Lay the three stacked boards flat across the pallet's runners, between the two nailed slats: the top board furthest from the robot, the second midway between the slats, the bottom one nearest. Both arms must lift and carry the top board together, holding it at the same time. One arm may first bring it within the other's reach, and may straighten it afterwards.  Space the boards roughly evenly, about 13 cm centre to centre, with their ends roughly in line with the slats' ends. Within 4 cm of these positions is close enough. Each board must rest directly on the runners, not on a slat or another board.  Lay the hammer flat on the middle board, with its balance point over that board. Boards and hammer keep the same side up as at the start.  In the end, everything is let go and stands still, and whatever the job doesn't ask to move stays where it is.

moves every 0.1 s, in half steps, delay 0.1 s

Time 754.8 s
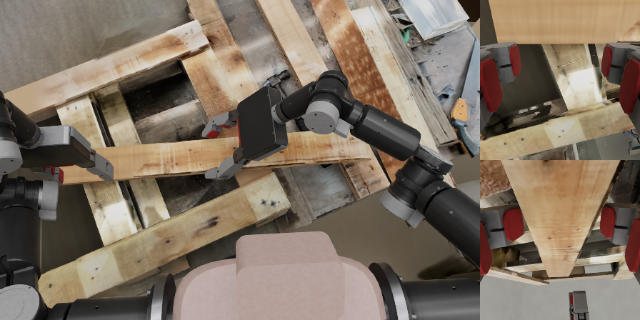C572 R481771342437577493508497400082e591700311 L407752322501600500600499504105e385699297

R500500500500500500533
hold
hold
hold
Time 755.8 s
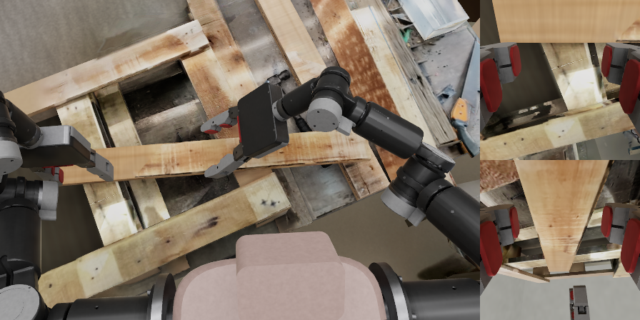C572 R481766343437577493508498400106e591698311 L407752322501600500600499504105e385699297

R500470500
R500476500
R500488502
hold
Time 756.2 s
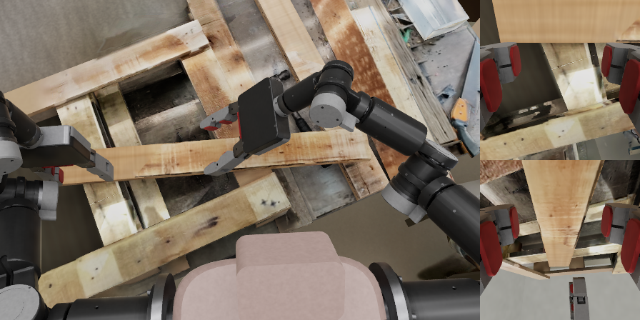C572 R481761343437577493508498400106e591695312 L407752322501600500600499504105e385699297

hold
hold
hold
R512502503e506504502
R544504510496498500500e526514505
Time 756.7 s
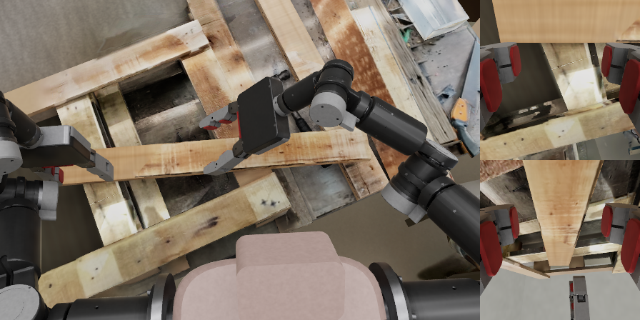C572 R481760343436577493508498400106e592695312 L407752322501600500600499504105e385699297

R587508524492500500500e548524508
R627510534492502502500e572538507
R660510538494500502500e588544502
R684508539496500502500e596542496
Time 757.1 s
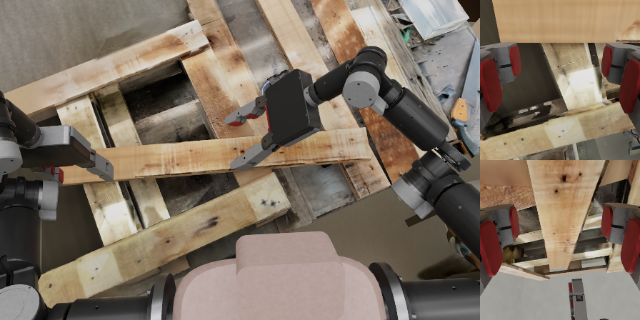C572 R502762347436576488510493401106e603700313 L407752322501600500600499504105e385699297

R699504533e601540487
R701504523504504502500e599540479
R692502513506504500500e589536472
R670502504508502498500e573522473
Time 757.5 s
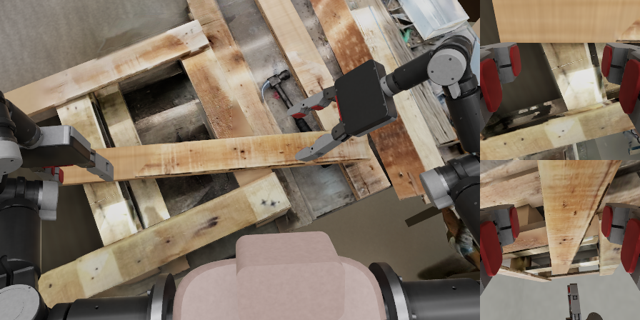C572 R543763352436576489510493401106e622708310 L407752322501600500600499504105e385699297

R630500498506502498500e555514479
R578502498e533508486
R530500499e512504495
R506498500
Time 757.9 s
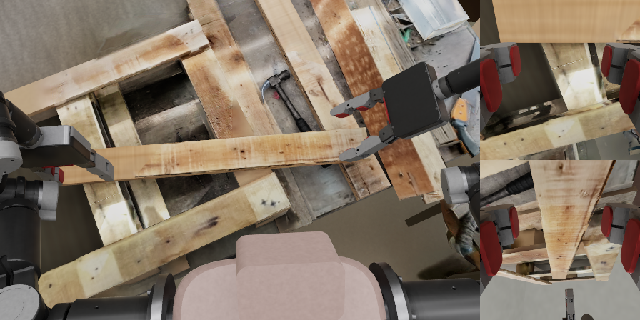C572 R566763352436577492509497400106e632711307 L407752322501600500600499504105e385699297

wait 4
L504500500e502500500
L512502503500506498500e504500502
L526506507500516496500e508502504
L539508512498522494500e512502507
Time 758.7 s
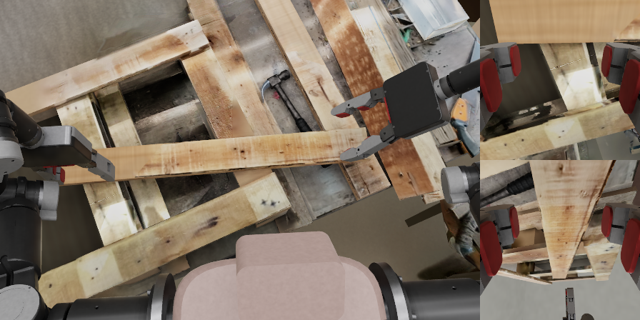C572 R567763352436577492509497400106e632710307 L408752322502600501600498501105e386699297

L549510512498526492500e516502507
L557510515500530490500e518504509
L567512517502536490500e522506509
L573514519503540488500e526504511
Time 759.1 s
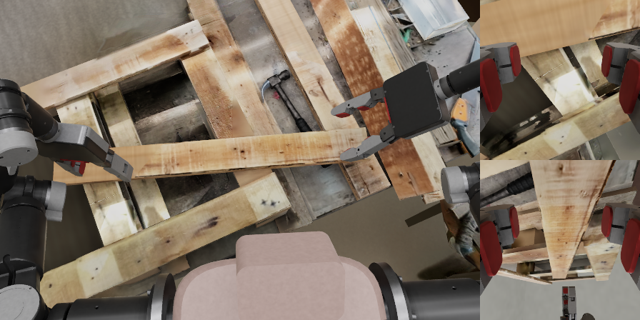C572 R567763352436577492509497400106e632710307 L420754325508600500597492479105e389699299

L579514520503544488500e528504511
L583512522505544488500e530504511
L585514522509546488500e532504509
L587514522511548488500e532506509
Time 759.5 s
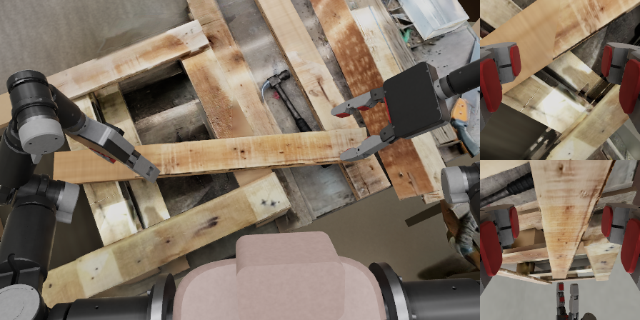C572 R567763352436577492509497400106e632710307 L437757330517599499584485447105e395700301

L587514522511548488500e534504510
L585512524511546488500e534502510
L581512522512546491500e532500507
L577512522514544493500e532502507
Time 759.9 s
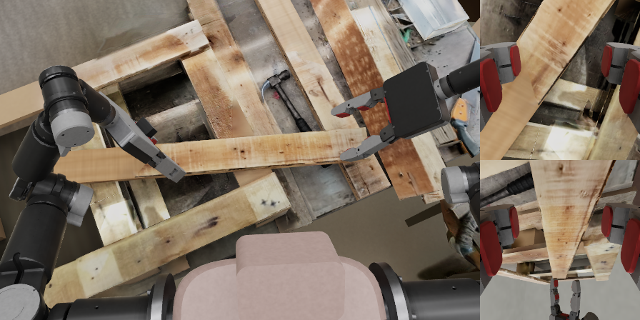C572 R567763352436577492509497400106e632710307 L456759335525597500558485420105e402701303

L573510519514542493500e530502505
L569510517514540493500e528502505
L561510517514534495500e526502503
L553508515512530495500e522500503
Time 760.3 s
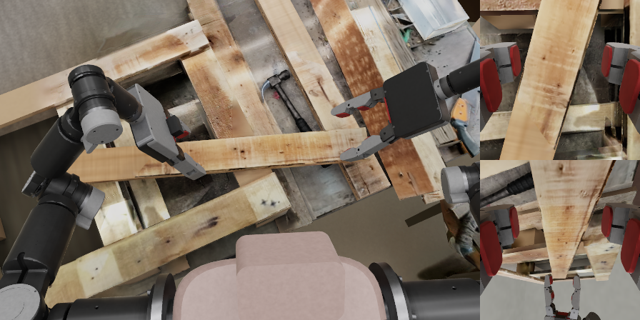C572 R567763352436577492509497400106e632710307 L471761340531595502529492405105e408701304

L545506512512528497500e520500503
L538504510510522498500e518500503
L528502507506516498500e512500501
L514502505504508498500e506500500
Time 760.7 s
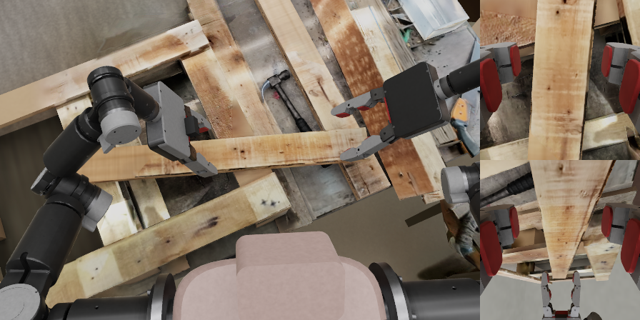C572 R567763352436577492509497400106e632710307 L480763342534594503511500401105e412701305

L506500502e500502500
hold
hold
hold
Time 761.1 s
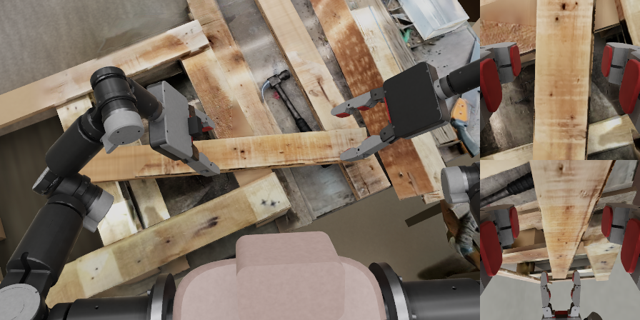C572 R567763352436577492509497400106e632711306 L482763342534594504508501400105e413702305

hold
R498502494502502500500 L502512498
R499504488 L506524496500504500500
R499506486500504500500 L506528494
R499504486 L506528494500504500500
R500502490 L504518496
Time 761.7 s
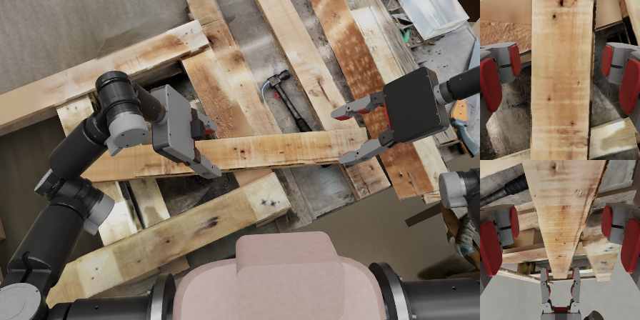C572 R566763350436577494507498400106e632714305 L483767342534594503506501400105e413704304

R500512496 L500506498
R500524498
R500530498
R500520498
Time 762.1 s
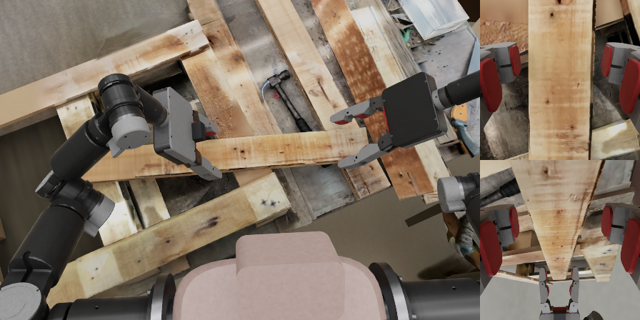C572 R566766348436576493507497400106e633717303 L483769341534594503506501400105e413705303

R500518498 L500510500
R500522500 L500520500
R500518500 L500518500
R500512500 L500512500
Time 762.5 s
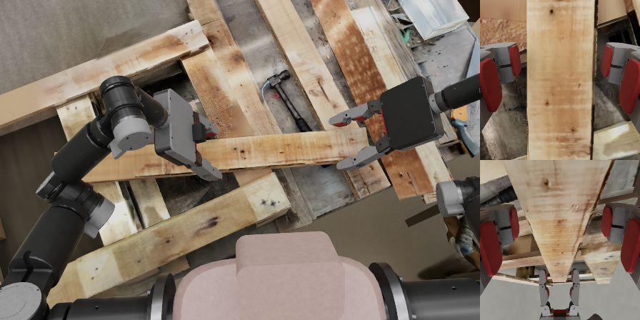C572 R566770348436576494507498400106e633719302 L483771341534594503506501400105e412707303

R500510500 L500510500
R500504500500502500460 L500506500500500500460
R500500500500502500460 L500502500500500500460
R500500500500500500460 L500500500500500500460
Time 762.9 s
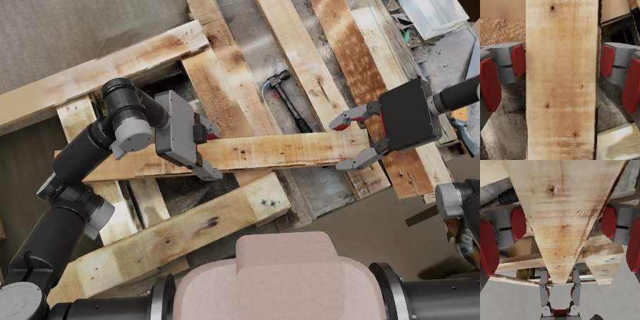C572 R566772348436576494507498400084e633720301 L484772342535594503504502400086e412708303

R500502500498502500460 L498500500500498500460
R500500500498502500460 L500500500500498500460
R500500500500502500460 L500500500498500500460
R500488500 L500488500
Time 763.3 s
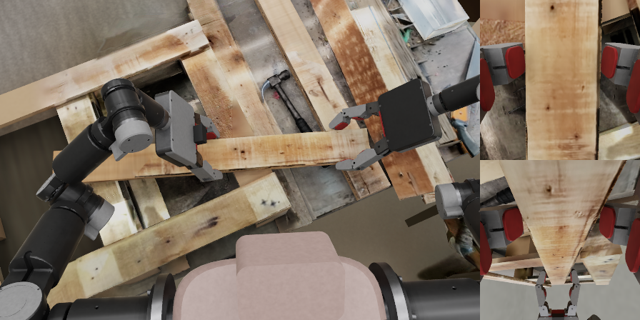C572 R566772348436576494508498400082e633720301 L484773342535594503504502400083e412707303

R500476500 L500476500
R500472502 L500470502
R500472502 L500470500
R500470502 L500470500
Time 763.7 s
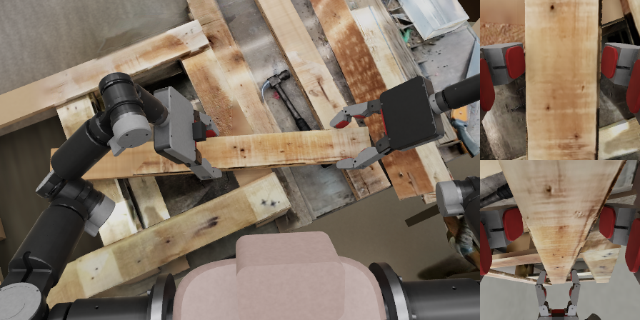C572 R565768347435576494507498400082e633719302 L483768342535594503504501400083e413704304

R500470502 L500472500
R500476502 L500476502
R500488500 L500486502
L500496500
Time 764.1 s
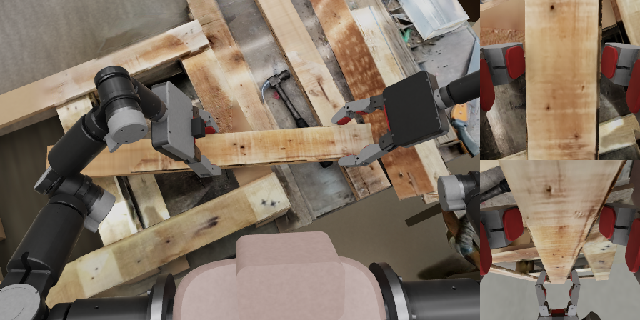C572 R565763348435576494507498400082e632716304 L483763342535594503504501400083e414701305

hold
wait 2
R490500504 L488500501
R478500505 L476500505
R472500503 L472500507
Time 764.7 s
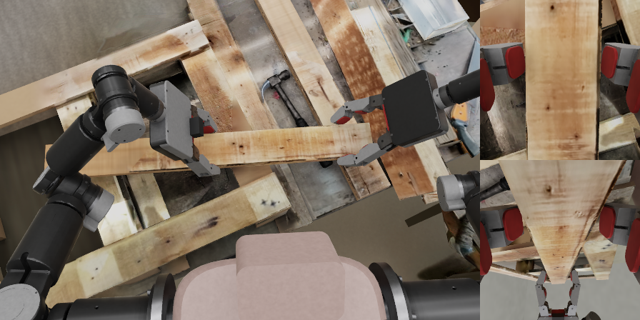C572 R564762348435576494507498400082e632716304 L482762342535594503504501400083e413701305

R472500503 L472500505
R472500503 L472500505
R472500503 L472500507
R472500503 L472500505
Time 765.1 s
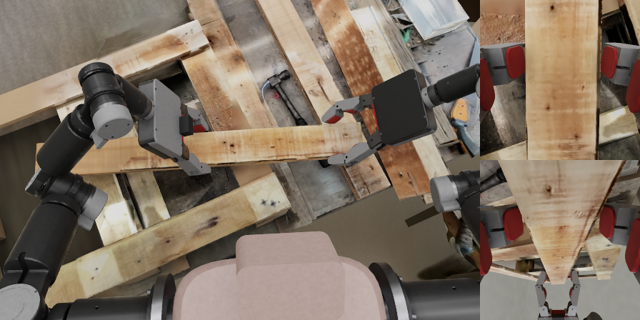C572 R558762348435576494507498400082e628716305 L476763343535594502504501400083e409701304

R478500503 L476500503
R478500503 L476500505
R474498503 L474500505
R472498503500502500490 L472500505500502500490e494506496
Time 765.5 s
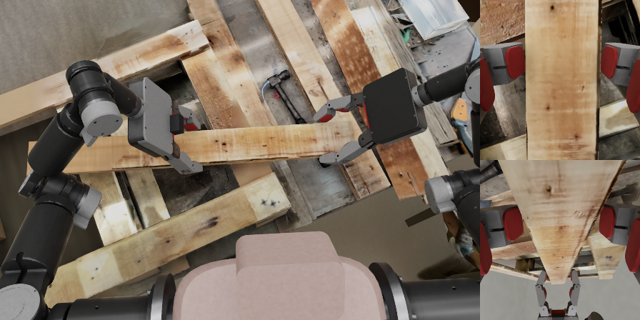C572 R553762349435576494507498400082e626716305 L471762344535594502503501400083e406701304

R472500503 L472500507e494506496
R472500503 L474500507
R472500505 L472500505
R472500503 L472500505
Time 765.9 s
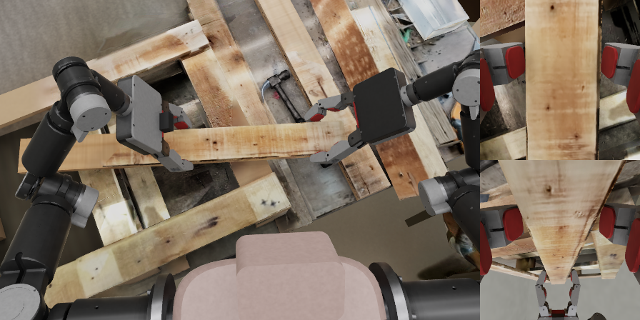C572 R547762350436576495506498400082e622716306 L465762345535594502503501400083e404702303

R478500501 L476500505
R478500503 L476502505
R474500503 L474500505
R472500503 L472500505
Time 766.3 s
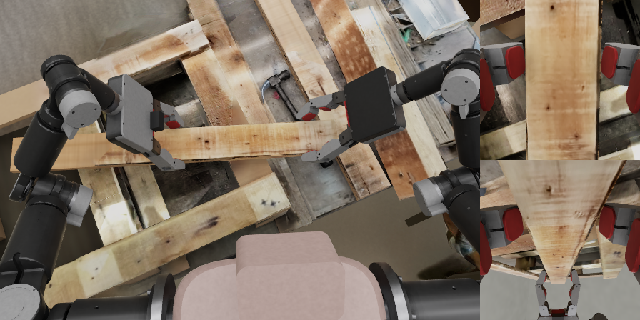C572 R542762350435576495506498400082e619716307 L460763346535594502503501400083e400702302

R472500503 L472500505
R472500503500502500490 L472500505
R472500503 L472500507
R472500503 L470500507500500500490
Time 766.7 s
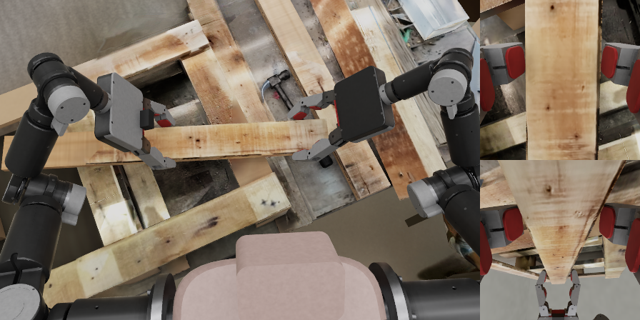C572 R536762351436576495505498400082e616715307 L454763347535594502502501400083e397701302

R478500503 L476500505
R478498503 L478500505
R474498503 L474500505
R472500503 L472500505500500502490
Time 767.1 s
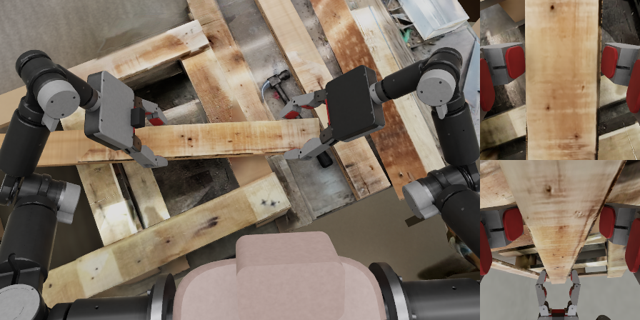C572 R531762352435576495505498400082e613715308 L449763348535594502502501400083e395700301

R472500503 L470500505
R472500503 L470500507
R472500503 L472500507e496500498
R472500503500502500490 L472498505500502500490e496500498
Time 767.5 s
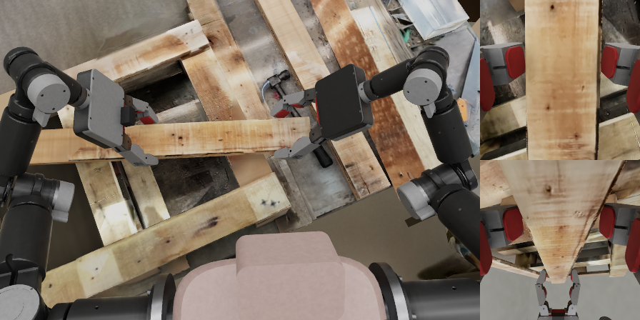C572 R525762353435576495505498400082e609714308 L443763349534594502502501400083e392699300

R478500503 L478498503
R478500503 L478500505
R476500503 L474500505
R472500503 L470500505
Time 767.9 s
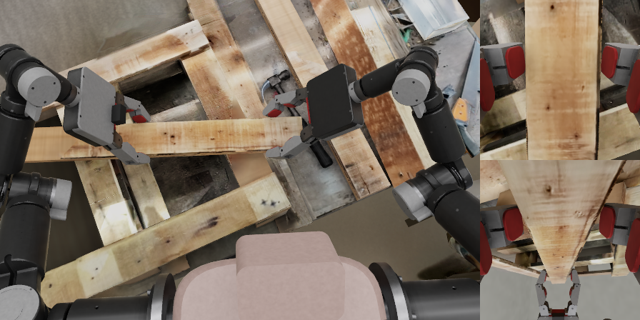C572 R520762353435576496504498400082e606712309 L438763350534594501501501400083e391698300

R472500503 L472500507
R472500503 L472500507
R472500503 L472500505
R474500503 L470500505
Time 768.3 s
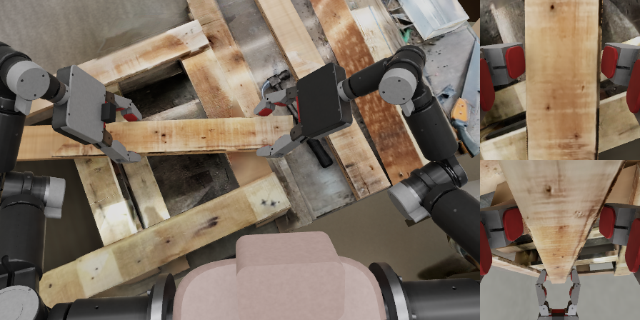C572 R514762354435576496504498400082e603711309 L432763351534594501501501400083e389696299

R478498501 L476500505
R478500501500502500490 L476500505
R474500503 L474500505
R472500503 L472498507500502500490
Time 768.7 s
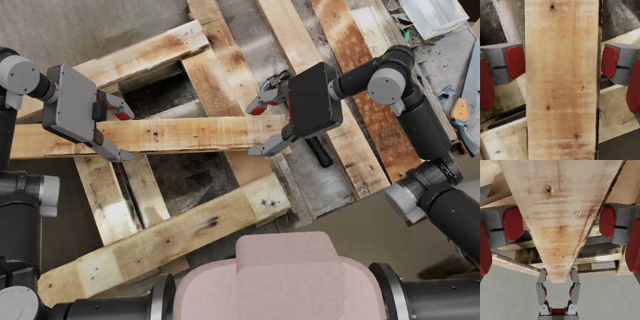C572 R509762354435576496503498400082e600709309 L427763352534594501500501400083e387694299

R472500503 L472498507
R472500503e496480508 L470500507
R472500503e498478508 L470500505
R476500505 L472498505
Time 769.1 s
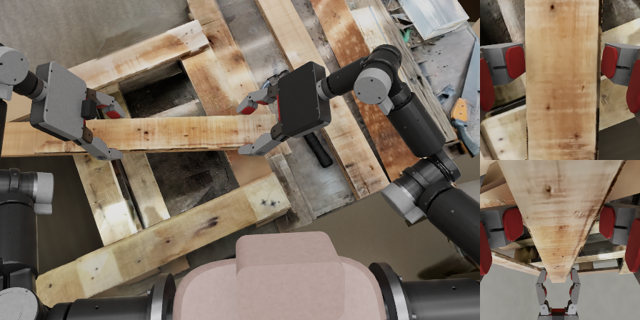C572 R503762355435576496503498400082e597706310 L420763353535594501500501400083e386691299

R480500503 L478500505
R478500503 L478500505
R474500503500502498490 L474500505
R472500501 L472498507
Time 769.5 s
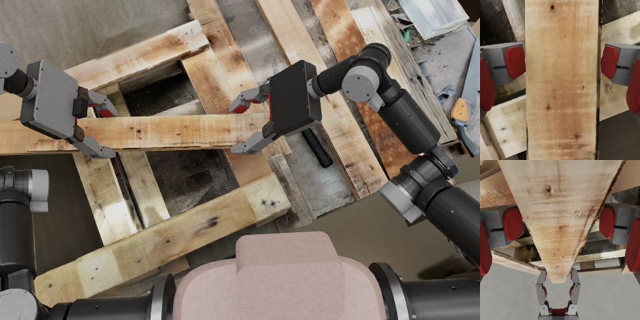C572 R498762356435576497502498400082e595702311 L416763354535594501499501400083e385688299

R472500501e494474506 L470498507
R472498503e496470508 L470498505
R476500505 L472500505
R474500503 L474500507
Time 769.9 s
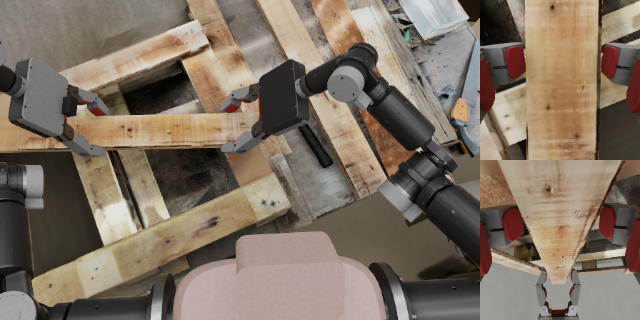C572 R492762357436577497502498400082e592697311 L410763355535594501499501400083e384683299

R478500501 L478498505500500500490
R490500500500502500533 L488498501
R498500500500500500533 L496498500
R500502500498500500533e506492504
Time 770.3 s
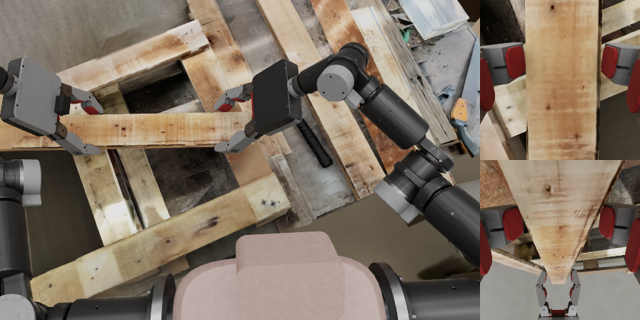C572 R489762357436577498500498400094e589693311 L406762356535594501500501400083e385679299

hold
hold
hold
hold
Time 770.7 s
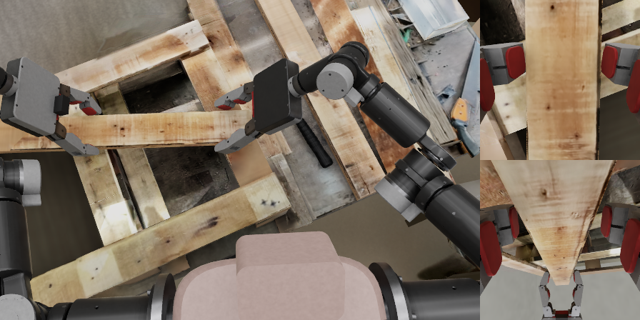C572 R489762358436577498500497400106e589692311 L405763355534594501500500400083e385679299

R500490500
R500482500
R500480502
R500484502
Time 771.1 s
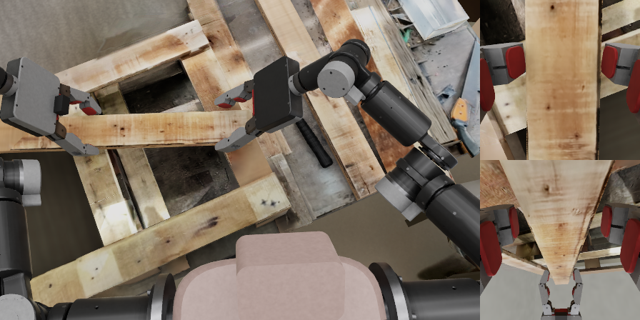C572 R489760358436577498500498400106e589690311 L405763355534594501500501400083e385679299

R500486500e514490507
R500486500e514490507
R504488502
R500488500
